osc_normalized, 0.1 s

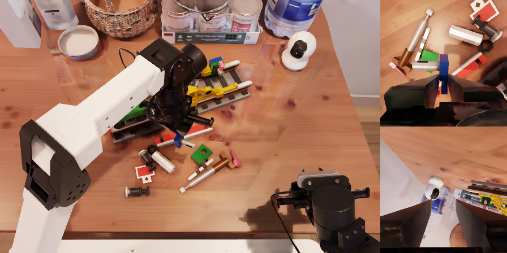R 214 -283 144, 82 -12 -55, -5 96 -28, 31. L 317 7 120, -11 -15 -98, 38 91 -18, 12. Camera 3 -4 784, 45 -2 -90, 2 -100 3

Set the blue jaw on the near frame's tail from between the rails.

[0.005, 0.072, -0.004, -0.091, -0.007, 0.057, 0.26, 0.014, 0.013, 0.014, -0.046, 0.005, -0.046, 1.00]
